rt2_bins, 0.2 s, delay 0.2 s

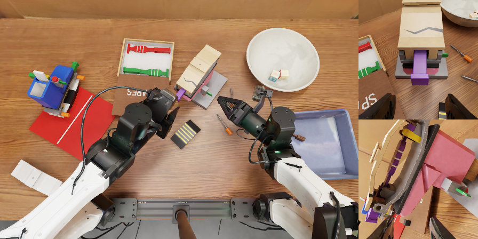R 318 -119 170, 70 68 -23, 16 -46 -87, 34. L 290 44 205, 71 -50 -50, -58 -82 -1, 41. Camera 55 23 816, 30 -1 -95, 0 -100 1

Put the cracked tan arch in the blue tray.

0 137 133 142 154 127 117 166 128 128 128 128 128 128 146
